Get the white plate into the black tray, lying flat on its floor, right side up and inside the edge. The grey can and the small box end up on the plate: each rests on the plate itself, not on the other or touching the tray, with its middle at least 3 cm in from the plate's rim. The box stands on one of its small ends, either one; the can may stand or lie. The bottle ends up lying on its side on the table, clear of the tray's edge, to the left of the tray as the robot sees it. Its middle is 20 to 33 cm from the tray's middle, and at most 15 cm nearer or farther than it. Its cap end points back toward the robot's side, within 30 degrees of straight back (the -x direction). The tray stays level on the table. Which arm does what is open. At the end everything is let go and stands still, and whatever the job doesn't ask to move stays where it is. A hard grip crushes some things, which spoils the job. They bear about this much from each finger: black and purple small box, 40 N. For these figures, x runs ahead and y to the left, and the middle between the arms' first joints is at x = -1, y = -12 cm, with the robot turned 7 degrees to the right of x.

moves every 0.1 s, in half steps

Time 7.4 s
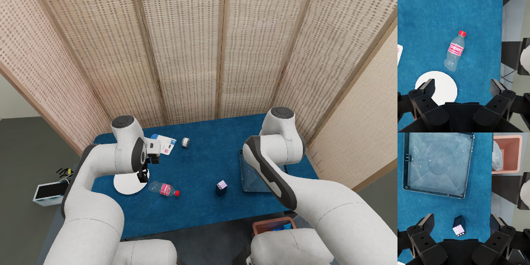C552 R561699356501600500509500400085e569615238 L437699351500600500507500400085e444614233

R475510508496508501460
R449518517493514503460
R402538532485528504460
R363556549477536505460
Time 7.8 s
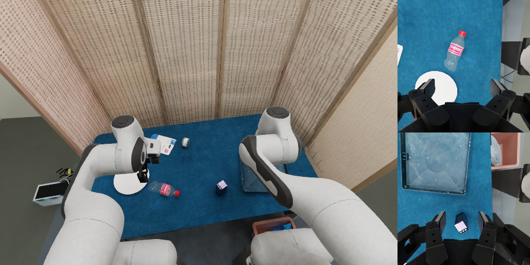C552 R555700357500600499501499400045e568613242 L437699351500600500507500400085e444614233

R337574561469542506473
R324584567463544505484
R322590571460546508500
R321590573460548510500
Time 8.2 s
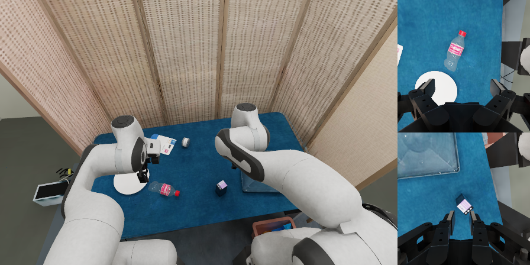C552 R534709362497599487482487402024e565608260 L437699351500600500507500400085e444614233

R323590573462550513500
R324586571463550515500
R322584567463550515500
R323582565465550517500
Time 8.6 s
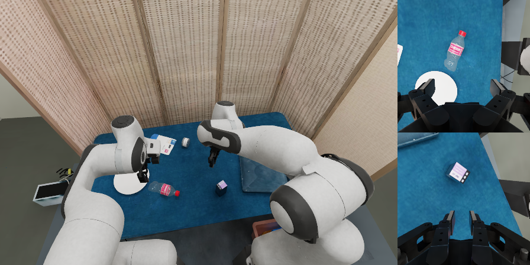C552 R507722372484595471459467415024e559609290 L437699351500600500507500400085e444614233

R321580564467550517500
R321580564469550520500
R321580564468550522500
R321580562470550522500
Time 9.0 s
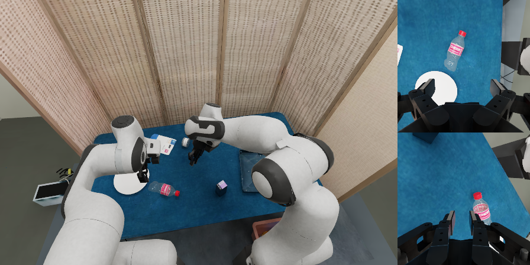C552 R482732380467588465444452433024e553617311 L437699351500600500507500400085e444614233

R321582564472550524500
R321582564474550524500
R321582562476548525500
R321584562476548527500
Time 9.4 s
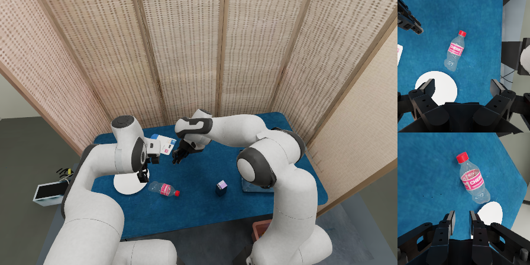C552 R458743388449579466437438454024e547629326 L437699351500600500507500400085e444614233

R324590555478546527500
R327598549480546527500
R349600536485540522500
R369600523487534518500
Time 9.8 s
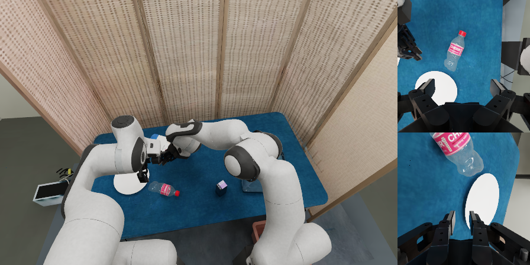C552 R436756393433569472437428472024e539644337 L437699351500600500507500400085e444614233

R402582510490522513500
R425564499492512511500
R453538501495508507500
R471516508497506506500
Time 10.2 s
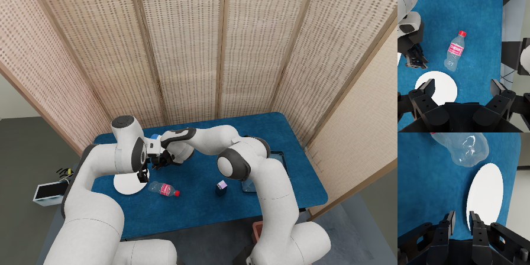C552 R426766392430566474438425478024e535654341 L437699351500600500507500400085e444614233

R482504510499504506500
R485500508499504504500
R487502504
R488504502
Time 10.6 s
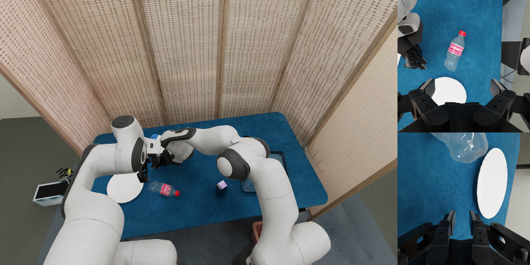C552 R426765393429566474438424478024e534655341 L437699351500600500507500400085e444614233

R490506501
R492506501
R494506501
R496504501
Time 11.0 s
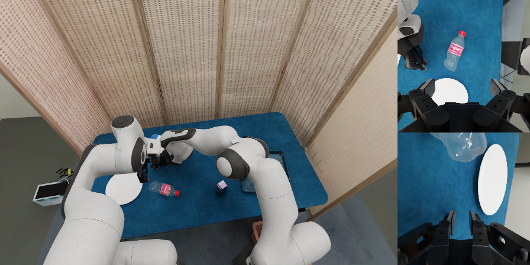C552 R425766393428565474439424480024e534656341 L437699351500600500507500400085e444614233

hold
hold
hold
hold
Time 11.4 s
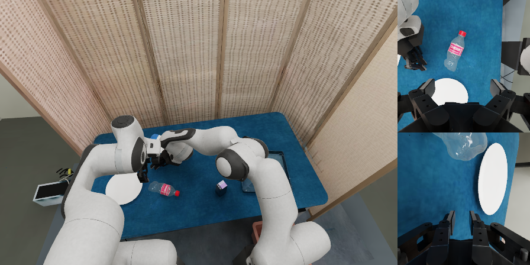C552 R424766393428564475439424479024e534656341 L437699351500600500507500400085e444614233

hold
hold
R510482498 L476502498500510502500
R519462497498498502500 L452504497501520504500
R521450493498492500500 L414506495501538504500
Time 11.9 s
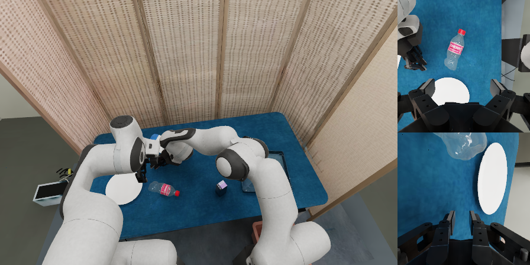C552 R424766394428564475439423479024e534656341 L436699351499600500503500400085e444614233

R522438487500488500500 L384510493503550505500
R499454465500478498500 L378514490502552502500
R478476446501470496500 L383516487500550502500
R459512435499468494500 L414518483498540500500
